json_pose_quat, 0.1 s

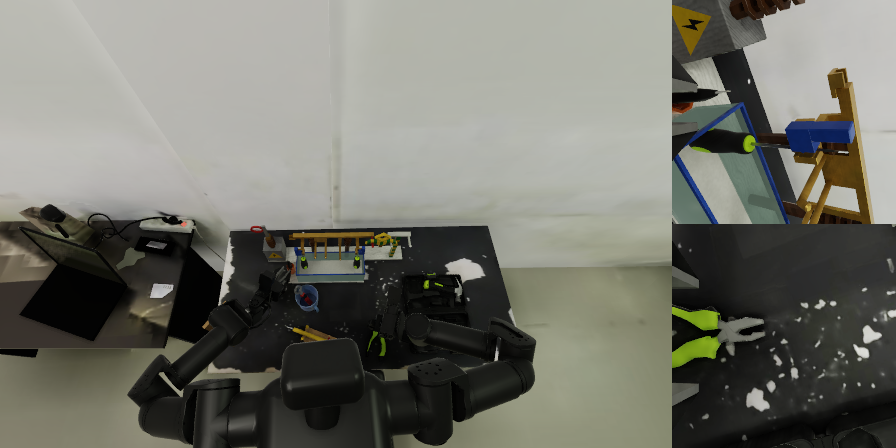R 230 -213 70, 4 1 -100, -34 -94 -2, 70. L 455 147 134, 78 -42 -46, -49 -87 -4, 23. Camera 44 -28 1300, 46 -3 -89, -6 -100 0
{"right": {"position": [0.230, -0.213, 0.070], "rotation": [0.006, -0.985, 0.174, -0.017], "gripper": 0.070}, "left": {"position": [0.455, 0.147, 0.134], "rotation": [0.115, 0.824, -0.228, 0.505], "gripper": 0.023}}

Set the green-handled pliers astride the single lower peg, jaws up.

{"right": {"position": [0.220, -0.213, 0.062], "rotation": [-0.002, -0.983, 0.183, 0.001]}, "left": {"position": [0.461, 0.155, 0.125], "rotation": [0.112, 0.828, -0.223, 0.503], "gripper": 0.024}}
